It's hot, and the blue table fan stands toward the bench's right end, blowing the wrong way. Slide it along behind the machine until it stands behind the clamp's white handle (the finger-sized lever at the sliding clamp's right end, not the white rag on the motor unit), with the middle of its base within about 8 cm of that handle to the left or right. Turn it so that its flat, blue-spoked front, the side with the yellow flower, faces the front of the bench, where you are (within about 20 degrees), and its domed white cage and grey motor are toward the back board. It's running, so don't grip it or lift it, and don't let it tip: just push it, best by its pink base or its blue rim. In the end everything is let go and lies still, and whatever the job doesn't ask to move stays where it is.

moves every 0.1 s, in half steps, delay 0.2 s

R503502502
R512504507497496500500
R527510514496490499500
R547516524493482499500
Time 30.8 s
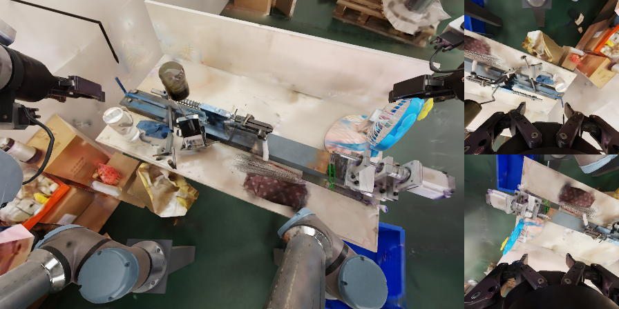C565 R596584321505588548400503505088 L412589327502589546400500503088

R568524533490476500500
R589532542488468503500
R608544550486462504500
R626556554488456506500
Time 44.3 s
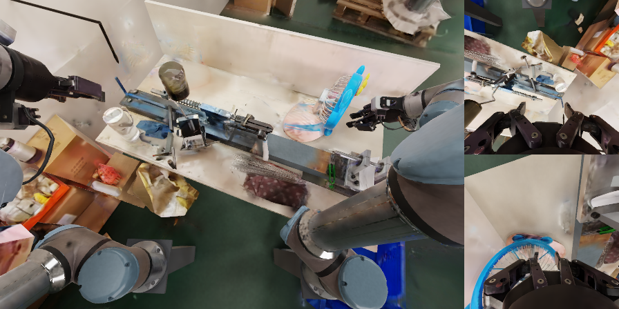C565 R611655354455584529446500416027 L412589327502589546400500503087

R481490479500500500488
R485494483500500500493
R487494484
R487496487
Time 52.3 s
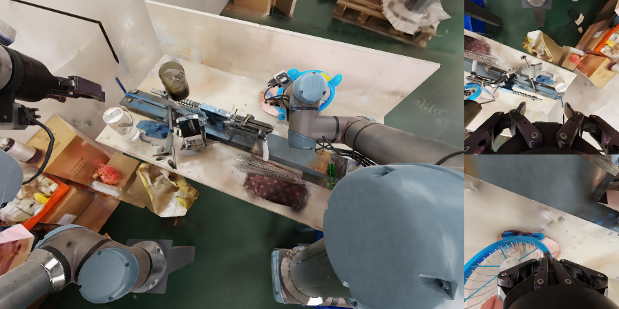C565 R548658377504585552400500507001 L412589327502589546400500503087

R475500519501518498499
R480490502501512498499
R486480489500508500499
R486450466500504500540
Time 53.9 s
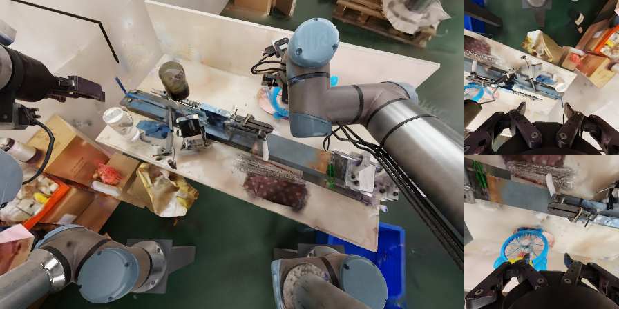C565 R540617363509585551402500518085 L412589327502589546400500503087

R498486499
R500492500
R500496500
hold
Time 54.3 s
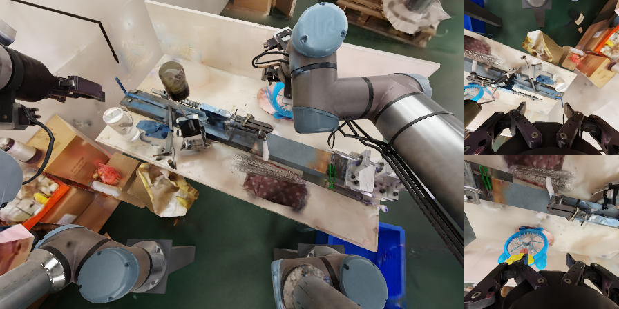C565 R540614363509585551402500518087 L412589327502589546400500503087

hold
hold
hold
hold
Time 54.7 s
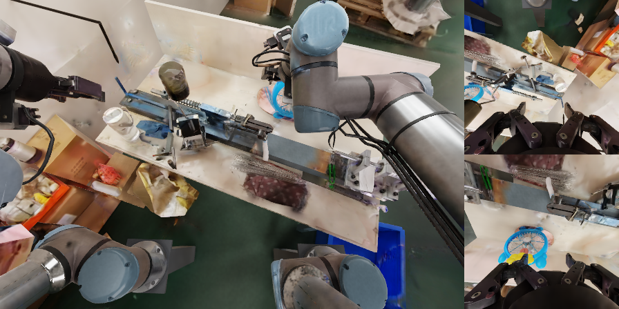C565 R540614363509585551402500518087 L412589327502589546400500503087

hold
hold
hold
hold
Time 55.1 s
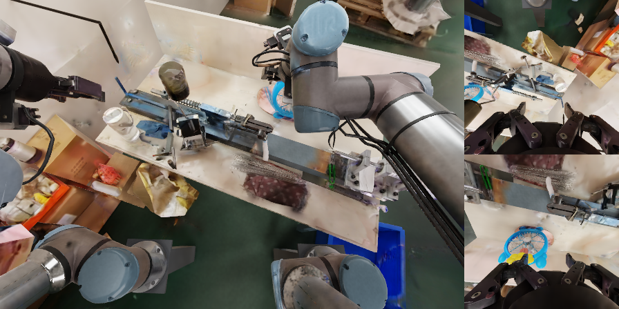C565 R540614363509585552402500518087 L412589327502589546400500503087

hold
hold
hold
hold
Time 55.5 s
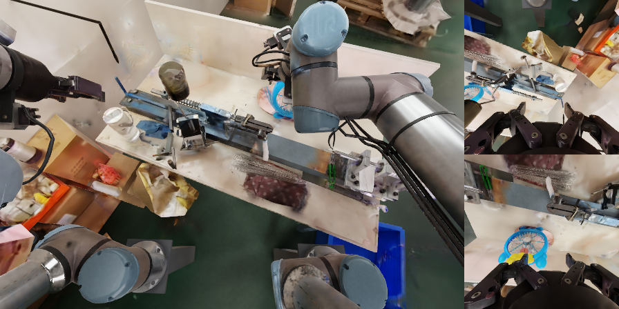C565 R540614363509585552402500518087 L412589327502589546400500503087

hold
hold
hold
hold
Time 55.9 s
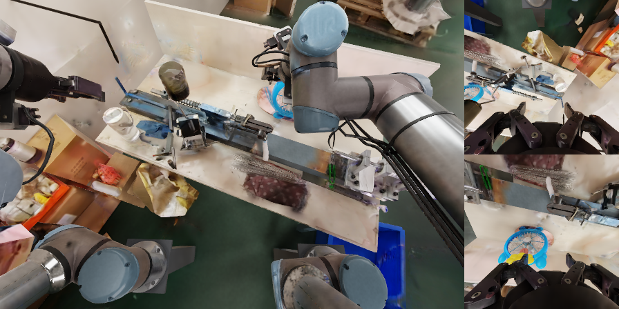C565 R540614363509585552402500518087 L412589327502589546400500503087

done
